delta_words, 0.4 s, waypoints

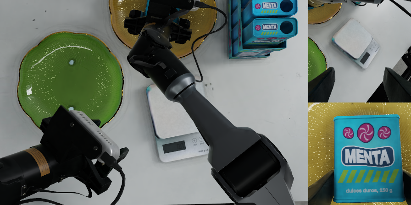R -2 779 196, 9 88 47, 98 1 -20, 80. L -89 547 -60, 57 80 18, 70 -35 -62, 63. Camera 805, -2 100 0, 100 2 0

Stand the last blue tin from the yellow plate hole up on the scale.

R right 17 up 132 near 61 tipaway 9 ccw 19 tipleft 3 close 7 L right 2 up 6 away 3 tipnear 1 ccw 2 tipright 3 open 1
